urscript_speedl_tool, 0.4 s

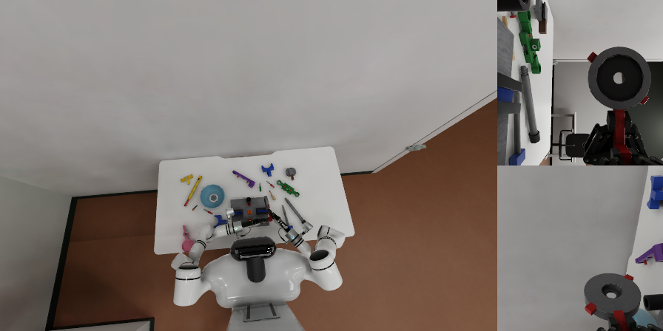R 105 1218 193, -68 0 73, -1 100 0, 12. L 85 1217 154, 97 1 22, 1 -100 1, 12. Camera 1396, -1 93 36, 100 1 0

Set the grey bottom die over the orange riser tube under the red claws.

speedl(in_tool([-0.001, 0.001, 0.000, 0.00, 0.00, 0.00]), a=5) # right
rq_move(153) # right
speedl(in_tool([0.001, 0.000, 0.001, 0.00, -0.01, 0.01]), a=5) # left
rq_move(255) # left
